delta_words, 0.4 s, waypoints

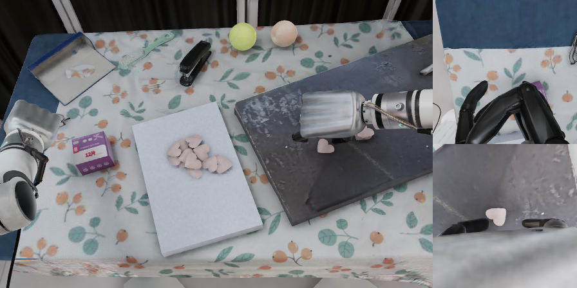R 151 672 397, 2 100 0, -99 2 12, 44, tips -14 92 126, -24 130 141, -27 82 85, -45 82 84, -55 84 62. L -387 635 366, -12 99 -13, 6 13 99, 52, tips 31 87 124, 48 130 135, 39 81 78, 58 80 75, 65 81 53. Camera 740, -6 86 51, 100 7 0

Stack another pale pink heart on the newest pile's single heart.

R left 160 near 5 ccw 4 tipleft 1 close 1t500500500i500500500m500500500r500500500l500500500 L right 0 tipaway 0 open 4t500501499
